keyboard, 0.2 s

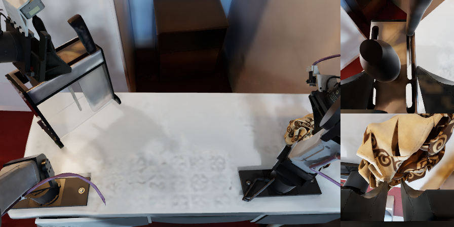R 422 556 325, -11 99 -3, 99 11 9, 21. L -251 392 416, 60 47 65, 74 -2 -67, 72. Camera 653, 2 82 57, 100 -3 0

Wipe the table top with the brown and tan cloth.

R> a8 w26 x21 L> x14
